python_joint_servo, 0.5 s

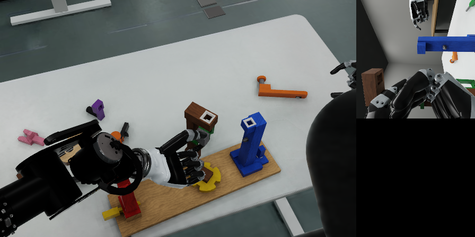R joints 28 -75 23 96 -35 -27 24, 439 -311 202, 41 91 -5, 90 -40 16, 50, tips -47 115 181, -49 184 196, -52 124 145, -72 130 134, -91 136 124. L joints -78 38 2 -97 -61 19 25, 377 14 195, 53 -84 11, 6 -9 -99, 27, tips 51 112 185, 55 176 196, 55 125 144, 76 130 135, 96 133 126. Camera -14 172 858, 56 -15 -82, -26 -97 0
right.servo_j([0.482, -1.301, 0.400, 1.671, -0.612, -0.465, 0.414])
right.gripper.move(0.050)
right.move_thumb(-0.047, 0.115, 0.181)
right.move_index(-0.049, 0.184, 0.196)
right.move_middle(-0.052, 0.124, 0.145)
right.move_ring(-0.072, 0.130, 0.134)
right.move_little(-0.091, 0.136, 0.124)
left.servo_j([-1.365, 0.659, 0.032, -1.698, -1.073, 0.334, 0.431])
left.gripper.move(0.027)
left.move_thumb(0.051, 0.112, 0.185)
left.move_index(0.055, 0.176, 0.196)
left.move_middle(0.055, 0.125, 0.144)
left.move_ring(0.076, 0.130, 0.135)
left.move_little(0.096, 0.133, 0.126)

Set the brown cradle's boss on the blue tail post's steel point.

right.servo_j([0.485, -1.304, 0.415, 1.697, -0.536, -0.342, 0.426])
right.gripper.move(0.041)
right.move_thumb(-0.047, 0.117, 0.180)
right.move_index(-0.050, 0.181, 0.196)
left.servo_j([-1.281, 0.742, 0.009, -1.725, -1.075, 0.189, 0.395])
left.gripper.move(0.000)
left.move_thumb(0.051, 0.111, 0.185)
